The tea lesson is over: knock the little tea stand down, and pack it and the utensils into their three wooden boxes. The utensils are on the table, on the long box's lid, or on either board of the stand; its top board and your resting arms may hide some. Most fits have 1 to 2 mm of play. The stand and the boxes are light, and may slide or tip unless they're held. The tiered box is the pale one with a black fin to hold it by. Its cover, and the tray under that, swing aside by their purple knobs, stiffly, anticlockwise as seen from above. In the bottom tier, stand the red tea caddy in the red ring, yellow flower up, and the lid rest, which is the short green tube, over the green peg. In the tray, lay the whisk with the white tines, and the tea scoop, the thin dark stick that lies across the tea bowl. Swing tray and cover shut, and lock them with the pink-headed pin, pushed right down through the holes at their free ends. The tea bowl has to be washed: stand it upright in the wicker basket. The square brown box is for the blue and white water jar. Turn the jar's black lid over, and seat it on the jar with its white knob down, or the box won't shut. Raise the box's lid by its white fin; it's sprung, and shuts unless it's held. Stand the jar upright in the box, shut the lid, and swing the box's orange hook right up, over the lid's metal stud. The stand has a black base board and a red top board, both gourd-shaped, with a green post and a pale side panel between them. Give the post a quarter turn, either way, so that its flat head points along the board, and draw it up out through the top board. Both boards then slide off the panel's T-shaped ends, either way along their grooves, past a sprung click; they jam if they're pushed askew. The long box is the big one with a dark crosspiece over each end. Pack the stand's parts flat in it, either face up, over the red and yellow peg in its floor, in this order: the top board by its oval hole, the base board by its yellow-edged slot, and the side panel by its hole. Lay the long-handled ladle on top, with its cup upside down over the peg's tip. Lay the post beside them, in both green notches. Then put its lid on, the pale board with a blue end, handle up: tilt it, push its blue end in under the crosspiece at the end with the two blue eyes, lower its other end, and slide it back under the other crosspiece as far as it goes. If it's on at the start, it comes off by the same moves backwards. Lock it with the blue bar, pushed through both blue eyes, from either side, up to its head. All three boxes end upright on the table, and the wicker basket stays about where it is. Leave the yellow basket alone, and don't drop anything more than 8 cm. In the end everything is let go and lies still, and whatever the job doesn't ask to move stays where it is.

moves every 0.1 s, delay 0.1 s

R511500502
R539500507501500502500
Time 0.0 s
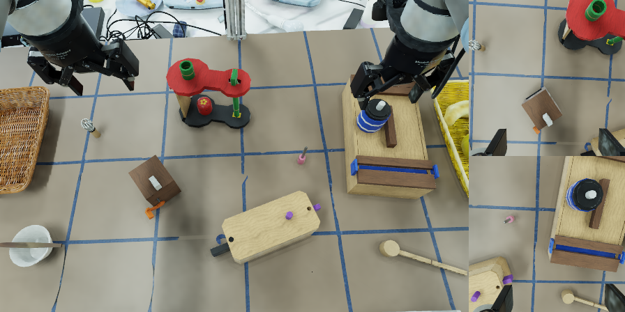C566 R564622329507600495599494508088 L437609331502600509600498507088

R577500512502500504500
R615500512503500505500
R600500509503500505500
R614500502504500504500
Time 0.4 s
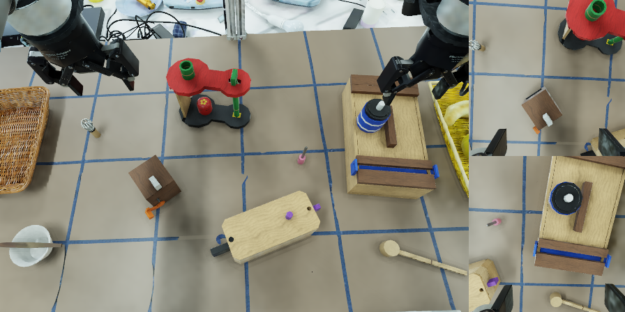C566 R579622331504600496600496508088 L437609331502600509600498507088

R611499495504500504500
R598499492504500503500
R571499492503500502500
R545499494
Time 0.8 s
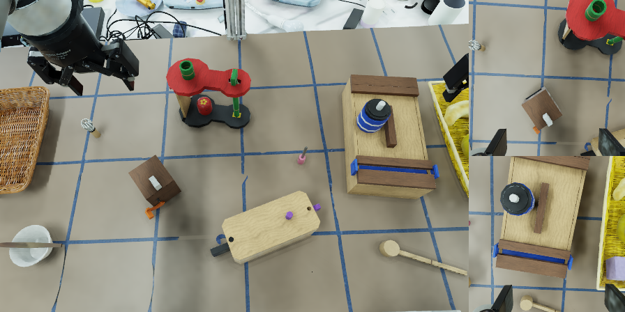C566 R605622331501600499600499508088 L437609331502600509600498507088

R524499496
R511499498
R505499499
R502499500
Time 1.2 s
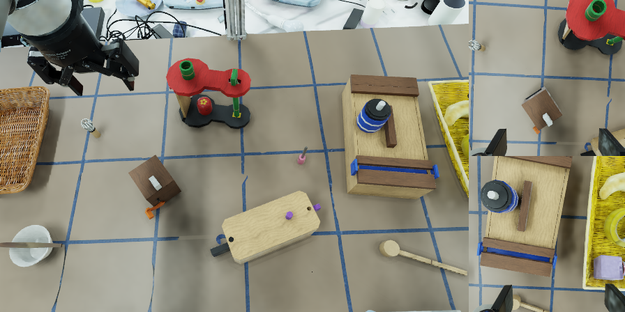C566 R613622330500600500600500508088 L437609331502600509600498507088

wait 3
L504501503500502499500
L516504513501506497500
L534509527503514495500
L558515544505523491500
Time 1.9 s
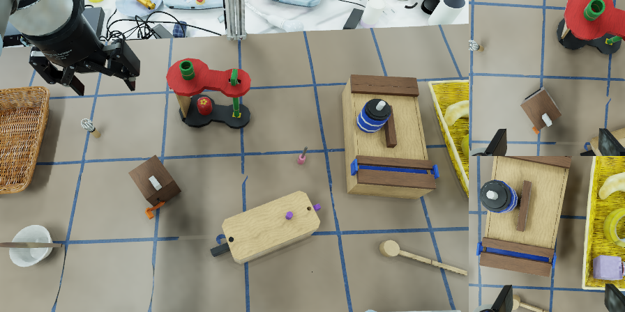C566 R613622330500600500600500508088 L438610331503600509600497505088

L583522559508533488500
L608529569510542485500
L591524556508534487500
L609529557510540485500
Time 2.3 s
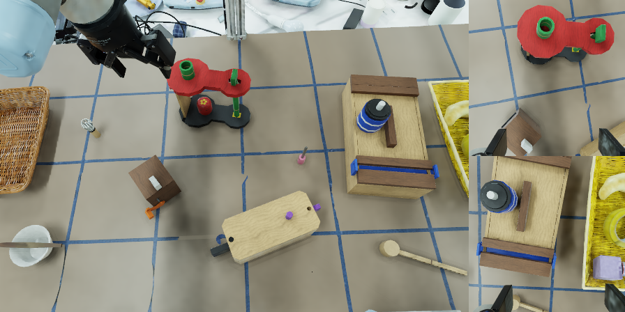C566 R613622330500600500600500508088 L456615344514598512597488481088

L627535555513545483500
L605529543511536486500
L625536541514542484500
L594527528511531488500
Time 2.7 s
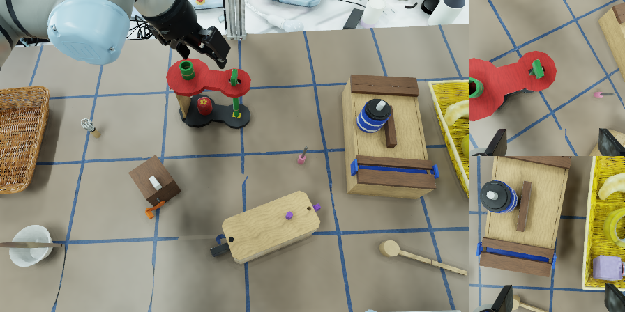C566 R613622330500600500600500508088 L482622358531594513583480449088

L616535526513538485500
L636543520516544483500
L613536514514537486500
L628542506516541483500
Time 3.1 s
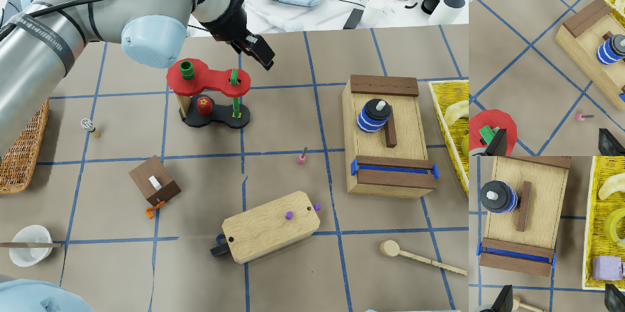C566 R613622330500600500600500508088 L509630365546588511561478424088

L634546496518543482500
L606537493515534485500
L611540485516535483500
L607541478516534483500
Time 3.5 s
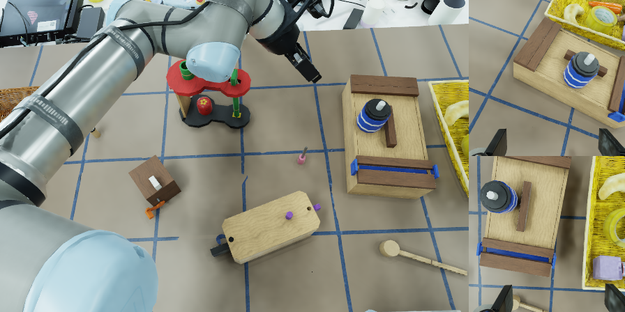C566 R613622330500600500600500508088 L539640366560580505529484406088

L604541473516534483500
L592537472514530485500
L571529476511523488500
L547519483508515492500
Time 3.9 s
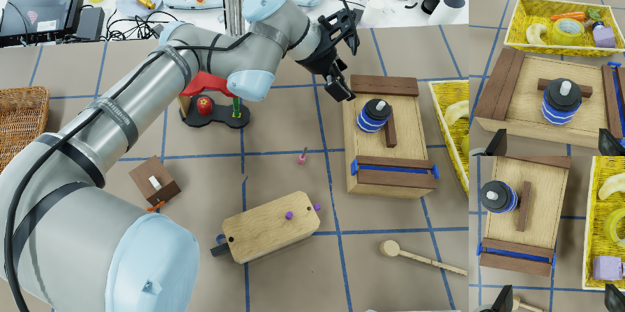C566 R613622330500600500600500508088 L563650360570571496501494400088

L527511489505509495500
L515506494503505497500
L507503497501502499500
L504501499
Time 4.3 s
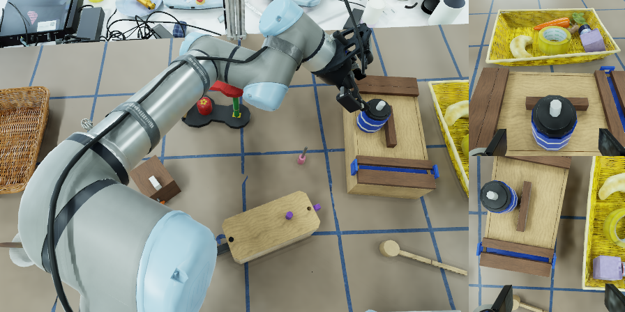C566 R613622330500600500600500508088 L572654357574567493491499400088

L502500499
hold
hold
hold
L503502499500500500460
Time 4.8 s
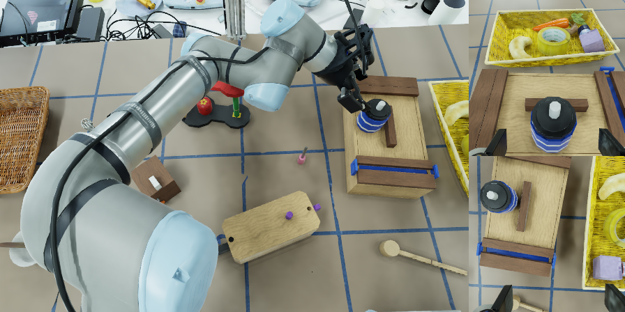C566 R613622330500600500600500508088 L572654357574567493491499400088

L505503499500501499460
L507504499500501499460
L508504499
L509504499500500499462
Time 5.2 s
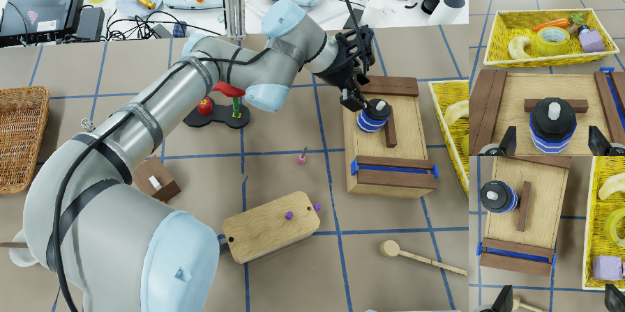C566 R613622330500600500600500508088 L573654357574567492490499400064

L509504499500500499478
L509504499500500499487
L509504499500500499487
L512507499
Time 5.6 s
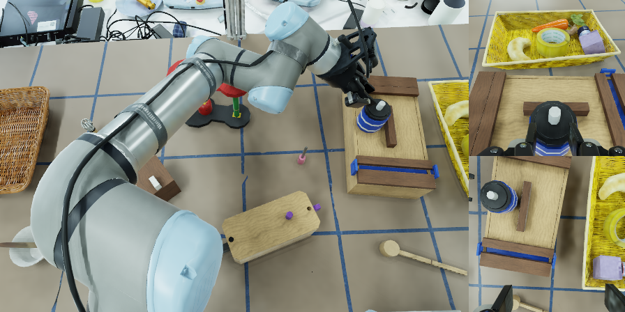C566 R613622330500600500600500508088 L575655356574567492490499400034

L514510498
L514510499
L515512498
L516514499
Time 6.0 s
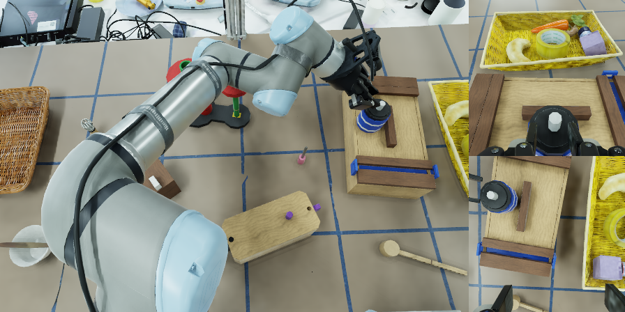C566 R613622330500600500600500508088 L578657356575566492490499400034

L514512499
L510509499
L506506500
L503503500500500500466
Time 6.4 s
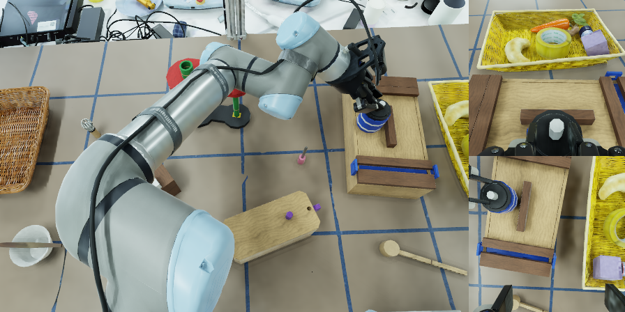C566 R613622330500600500600500508088 L581660356575566492490499400034

L501501500500500500466
L500500500500500500466
hold
L500500500500500500481
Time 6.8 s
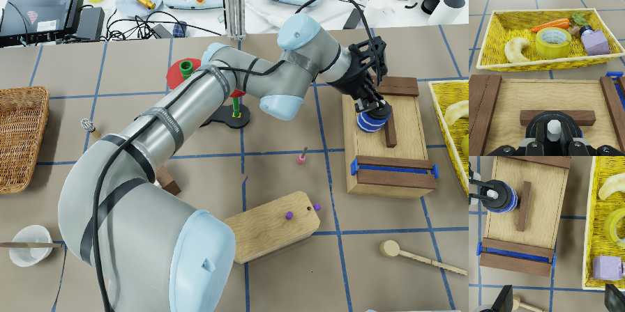C566 R613622330500600500600500508088 L582660356575566492490499400016

L500500500500500500486
L500490500500500500486
L500480500500500500486
L485464494493497499490
L471449488485494497490
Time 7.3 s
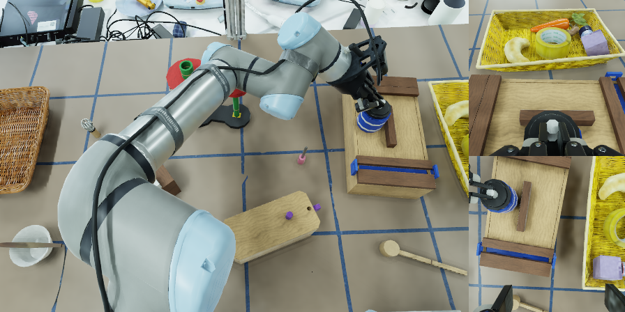C566 R613622330500600500600500508088 L582659355574566492490498400014

L457440483478492496490
L447437479473490495490
L442434477471489495490
L454449482477491496490
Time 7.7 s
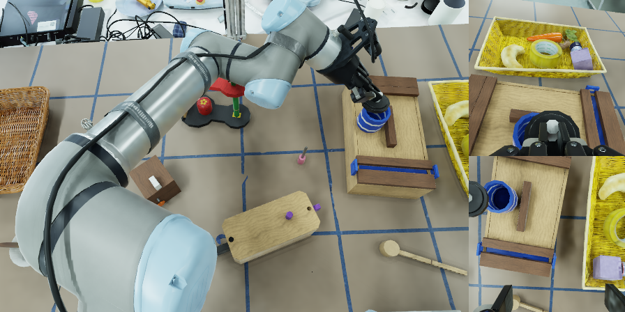C566 R613622330500600500600500508088 L573646352577562486496483402014

L453448481477491496490
L452447481476490496490
L448442479473489495490
L444437477471488495490
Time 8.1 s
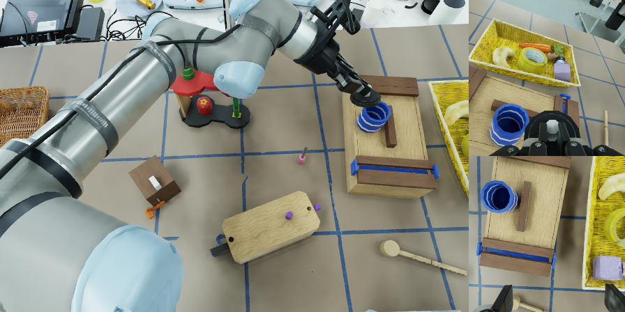C566 R613622330500600500600500508088 L561633347580556480503463407014

L441435476469488495490
L454449482476491496490
L454449481476491496490
L453447481476490496490
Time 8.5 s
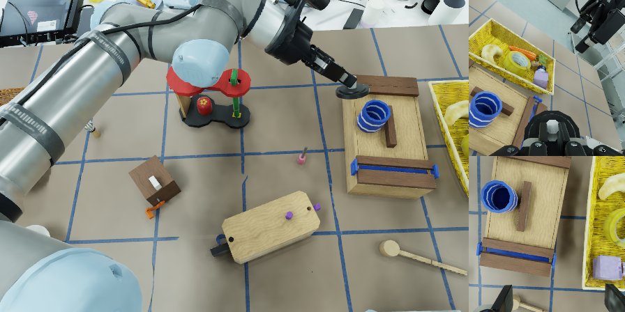C566 R613622330500600500600500508088 L548619341584548475509442419014

L462458485481492497490
L473469489486494497490
L484482494492497498490
L492490497496498499490
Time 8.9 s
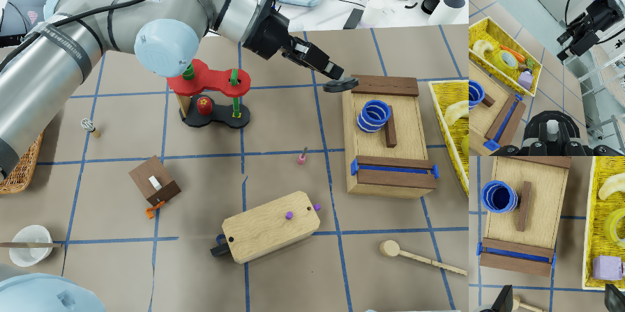C566 R613622330500600500600500508088 L539609338587541474512429430014

L496495499
L498497500
L498498500
L499498500
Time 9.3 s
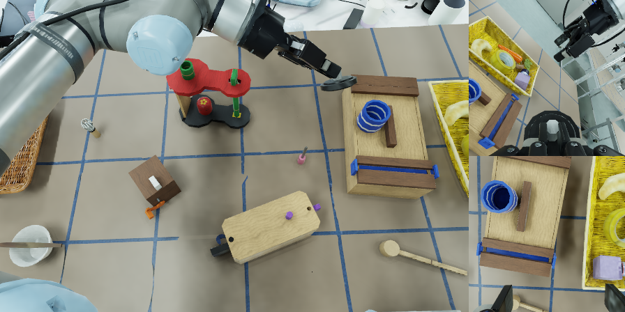C566 R613622330500600500600500508088 L538608337588540473512428432014

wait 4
L493504502498499500490
L474517505491495502490
L447535508479490503490
L416554507466483505490
L387571501453476505490
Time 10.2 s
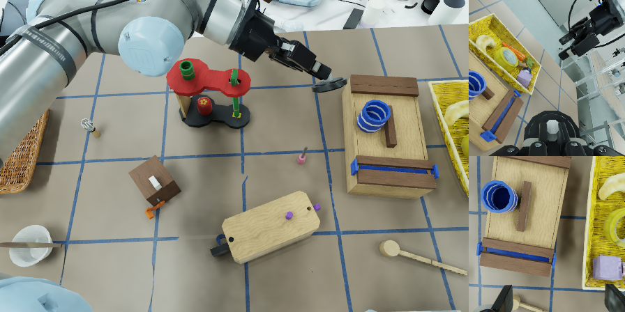C566 R613622330500600500600500508088 L532611338588539474516423438014

L405559498460480504490
L390564487451475502490
L382565472444472499490
L405551474453476498490
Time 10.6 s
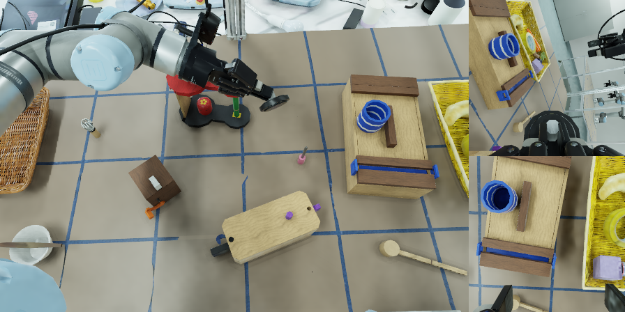C566 R613622330500600500600500508088 L507627338592533478527407474014

L398552460446472495490
L400547448440469490490
L401543436434466485490
L409536429431464481490
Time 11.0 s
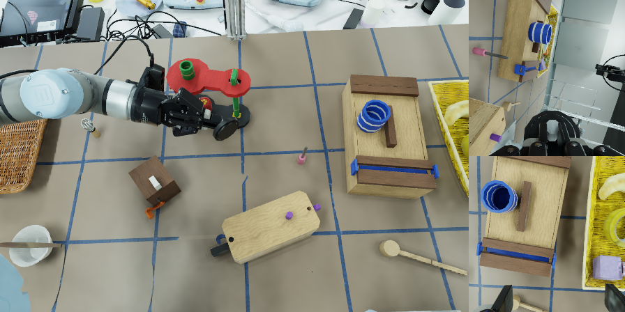C566 R613622330500600500600500508088 L482640329597521488524406524014

L424525429434465477490
L441515436441468476490
L458507447451473477490
L473502462464480482490
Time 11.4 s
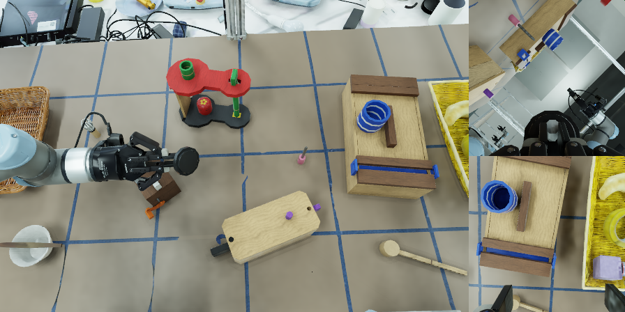C566 R613622330500600500600500508088 L462647312599503510495432573014

L484500476477487488490
L492499487487493493490
L496499493493497496490
L498499497497499498490
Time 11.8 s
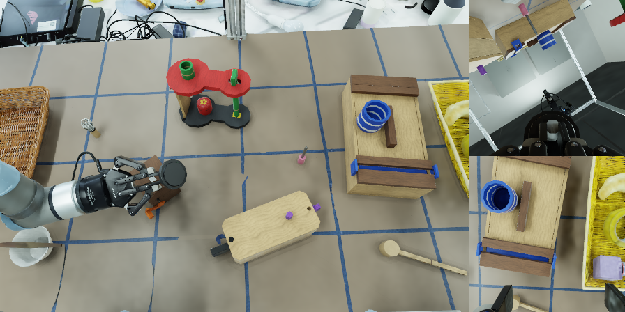C566 R613622330500600500600500508088 L457648305597495524477452585014

hold
hold
hold
hold
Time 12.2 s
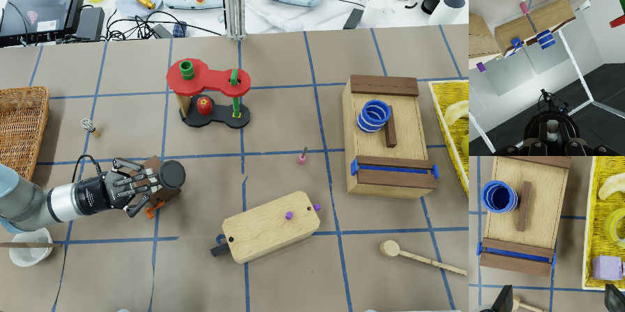C566 R613622330500600500600500508088 L456647305597495524476454585014

R495502503501499500500
R482505510503495501500
R461511521506489503500
R435518532510482504500
R405524541515475506500
R376528544518468508500
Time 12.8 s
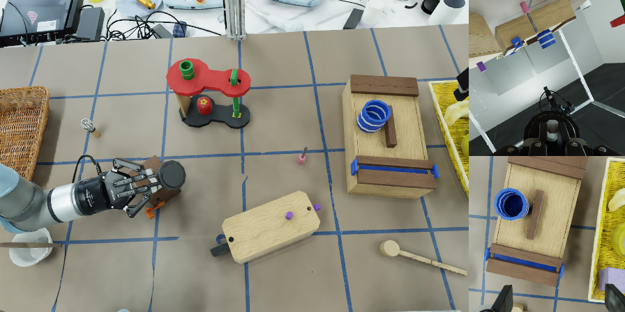C566 R605624335498600505599501516088 L456647305597494524476454586014

R396522534515473507500
R375523529517469509500
R355523519519464511500
R380518512515471509500
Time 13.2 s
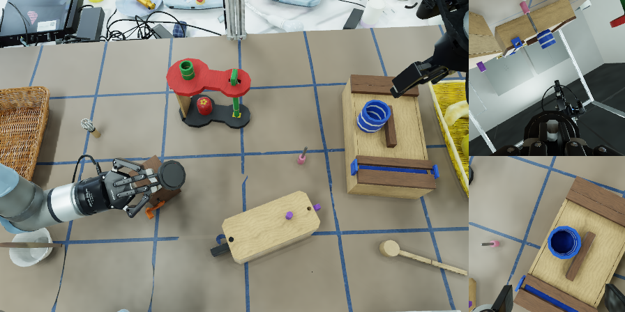C566 R578630344489598517592503540088 L456647305597494524476454586014

R357518500518465511500
R393512495513474508500
R369513482516468511500
R401509482512476508500
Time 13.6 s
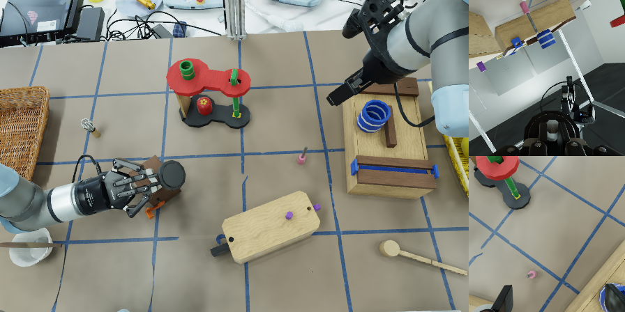C566 R547634346475593526578503563088 L456647305597494524476454586014

R376509467515469511500
R359508448516464513500
R384506454513470511500
R374505437515466513500
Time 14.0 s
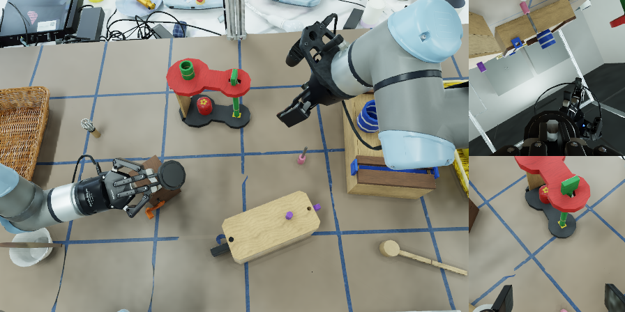C566 R518637339460587529559500580088 L456647305597494524476454586014

R410503450511476509500
R403502436512473511500
R403501425512471512500
R404500417512470512500
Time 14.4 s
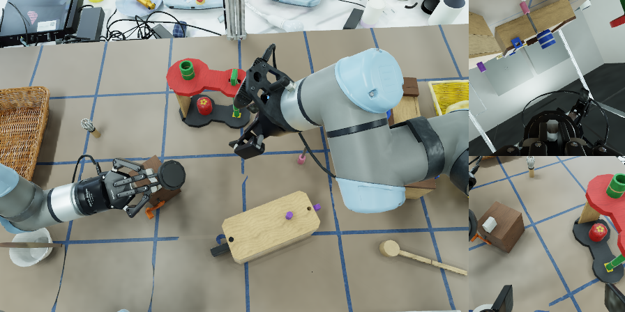C566 R492637325446580527539495592088 L456647305597495524476454585014

R416499419511472511500
R437499434508478509500
R459499455505486506500
R477500473503492504500
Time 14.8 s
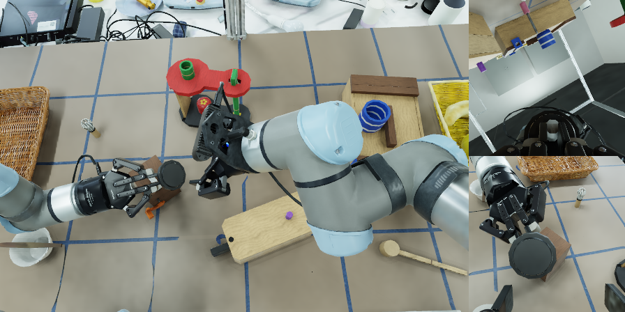C566 R471637307434572520518489598088 L456647305597495524476454585014

R488500485501496502500
R494500492
R497500496
R498501498
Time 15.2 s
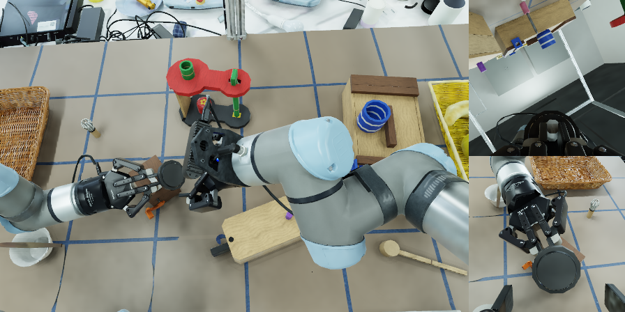C566 R467637302431570518513488598088 L456647305597495524476454585014

hold
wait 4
R497503501501500500492
R493505503501500500492
R491507504501500500492
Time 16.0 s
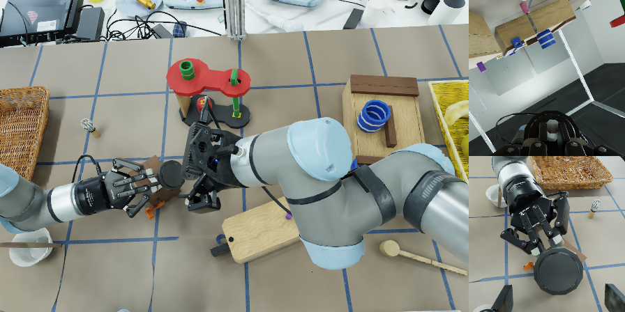C566 R467638302431570517513488598088 L456647305597495524476454586014

R489508505
R490507506
R490507505
R491507505
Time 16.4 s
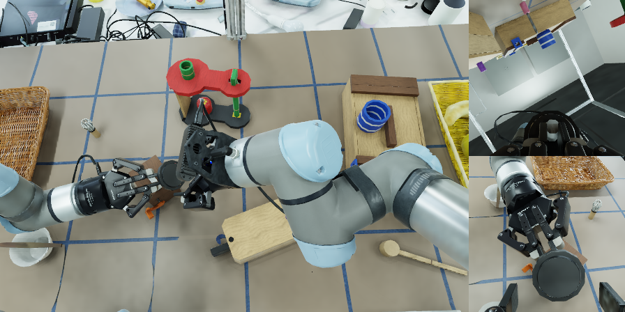C566 R464640303431570518513488598079 L456647305597494524476454586014

R492507504
R493507504
R493506503
R494505503
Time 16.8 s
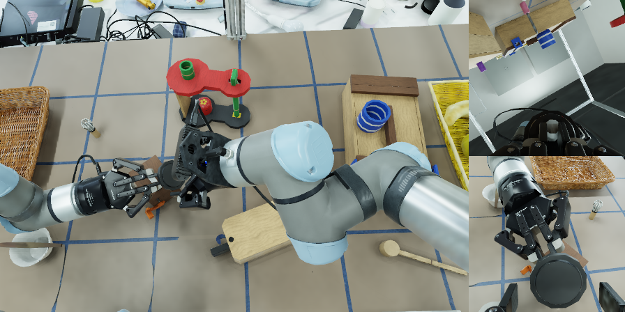C566 R462642303431570518513488598079 L456647305597494524476454586014

R495504502
R496503502
R496503502
R496503502
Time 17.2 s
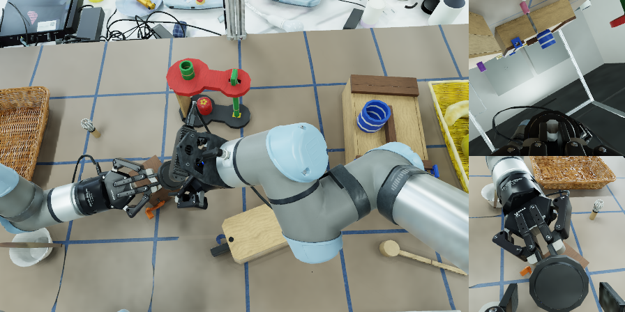C566 R461643304431570518513488598079 L456647305597494524476454586014

R496503502
R497503502
R497502502
R497502502
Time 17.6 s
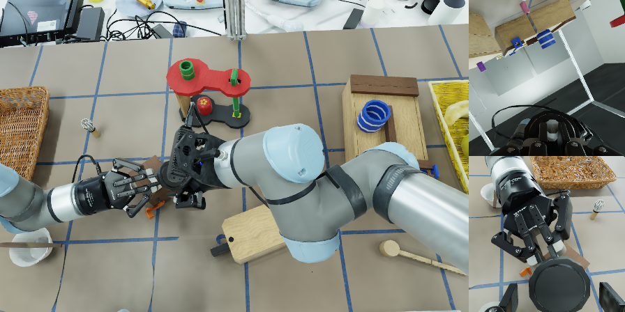C566 R460644304431570518513488598080 L456647305597494524476454586014

R497502502
R497502502
R497502502
R497502502
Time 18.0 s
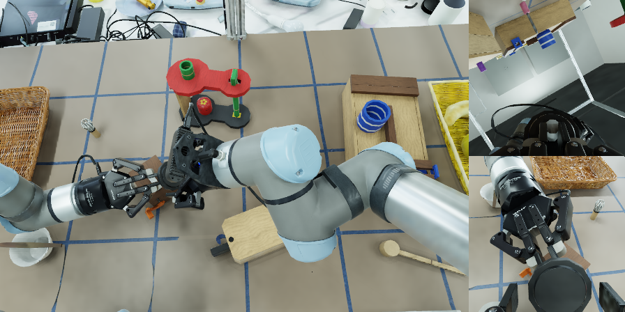C566 R459645304431570518513488598080 L456647305597494524476454586014

R497502502
R498502502
R498501502
R499500502
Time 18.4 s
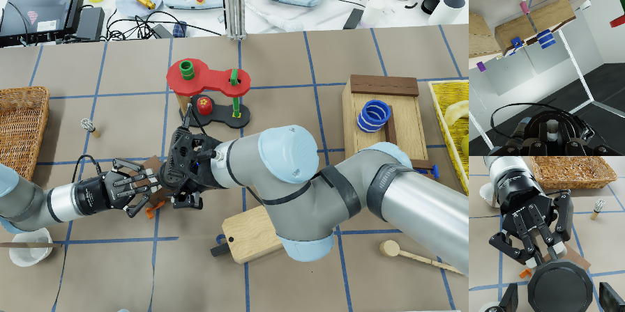C566 R459645304431570518513488598080 L456647305597494524476454586014

R500499501500500500460
R501498501500500500460
R501498501500500500460
R501498501
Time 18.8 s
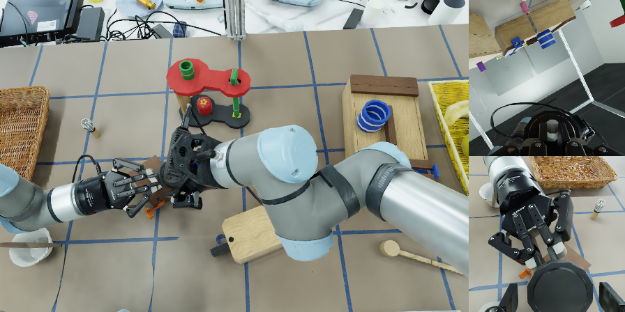C566 R458645304431570518513488598072 L456647305597494524476454586014

R501498501501500500460
R501498500500500500460
R500498500500500500460
R500498500500500500460
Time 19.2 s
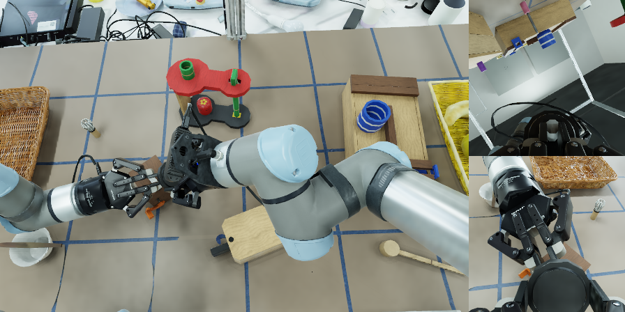C566 R459645305431570518513488598061 L456647304597494524476454586014

hold
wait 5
L500500500500499500526
L500500500500499500526
L500501500500499500526
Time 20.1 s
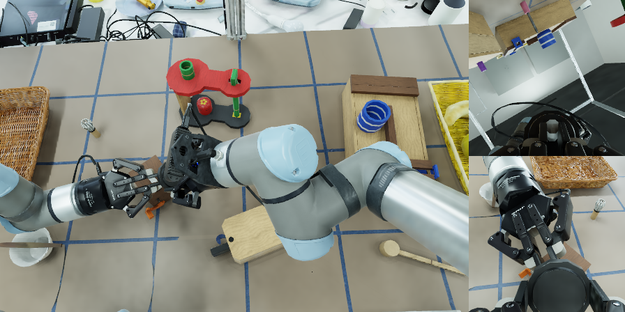C566 R459645305431570517512488598061 L456647304597494524476454586014

L500500501500500500526
L500500500500500500515
hold
hold
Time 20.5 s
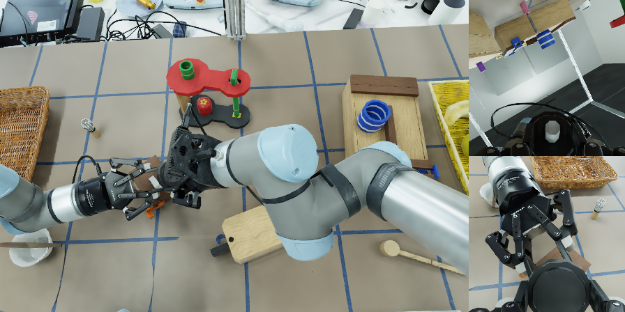C566 R459645305431570517512488598061 L456647304597494525476454586040

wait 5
L482493497
L449482489
L433477483
L441480485
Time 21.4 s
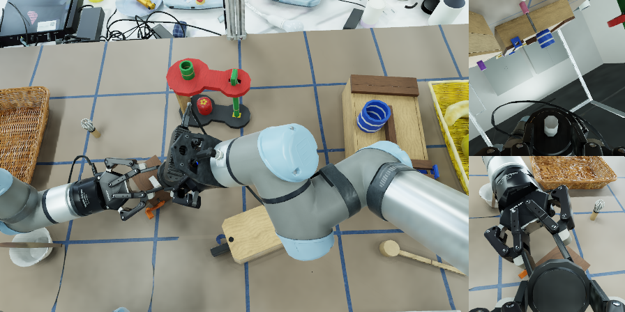C566 R459645305431570518513488598061 L452646304597494525476454586040

L458486488
L476492492
L488496496
L495498498
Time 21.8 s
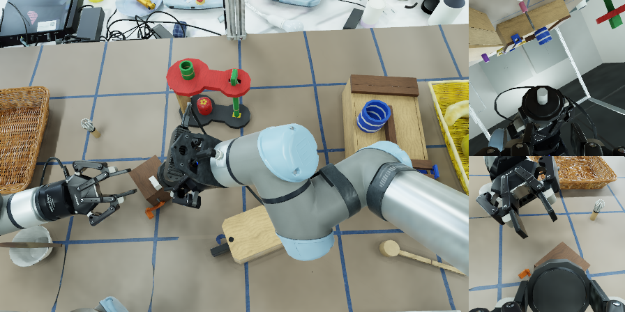C566 R459645305431570518513488598061 L440642301597494525476454586040

L498499499
hold
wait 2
R515486506497506496490
R529471512493513493490
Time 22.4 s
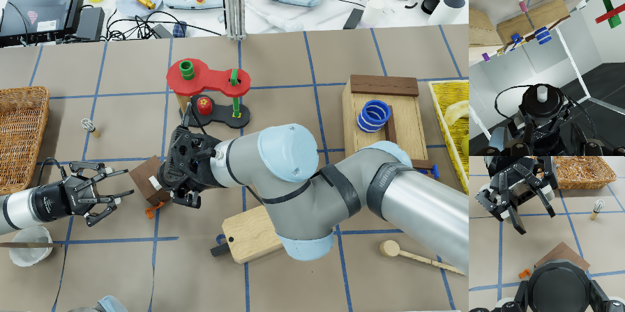C566 R459645305431570518513488598061 L439642300597494525476454586040

R528471512493513493490
R523476510495510494490
R515485506497506497490
R508492503499503498490
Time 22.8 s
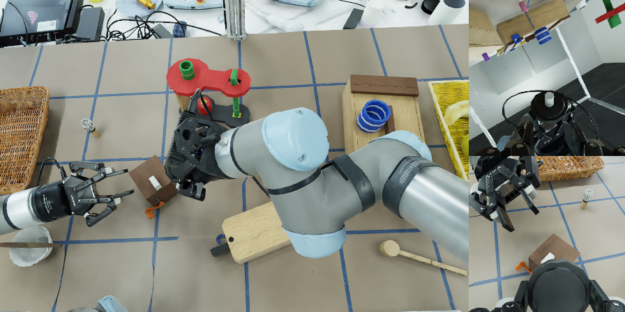C566 R464639307436575520521492597061 L439642300597494525476454585040

R504496502
R502497501
R501498501
R501498501
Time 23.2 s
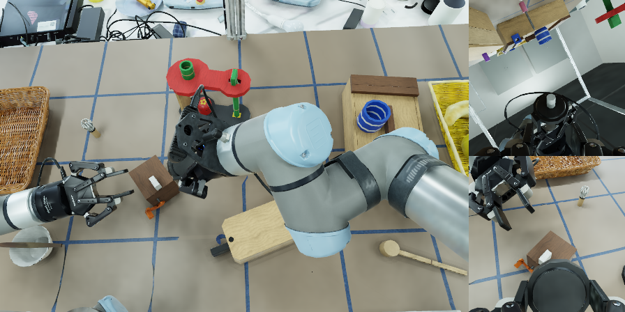C566 R466638307438575520522492597061 L439642300597494525476454586040

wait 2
R510502512499504498490
R538511542495512494490
R583523582490524487490
R578523576491522488490
R624532600486532482490
